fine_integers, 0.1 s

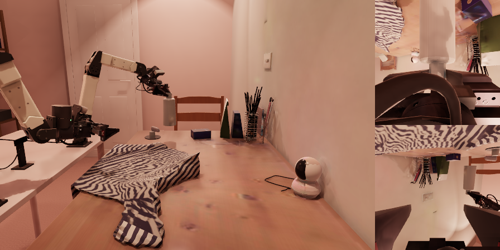R 266 10 171, 71 70 -11, -70 71 -1, 87. L 432 453 251, 75 -47 -46, 53 85 1, 30. Camera 596 -908 394, -4 97 -22, 100 4 -1
26605,1013,17122,-6550,15788,5785,8681,43205,45254,25147,5777,19879,-3378,3029

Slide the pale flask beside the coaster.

26704,803,17156,-6453,15833,5793,8780,43988,48622,24591,5322,19977,-3382,0
